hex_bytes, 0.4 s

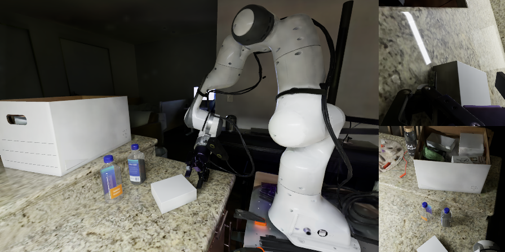R 9 352 522, -29 45 -85, -54 -81 -24, 77. Camera 407, 0 24 97, 100 2 0

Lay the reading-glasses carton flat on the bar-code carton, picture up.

9269DC6428008058081FA
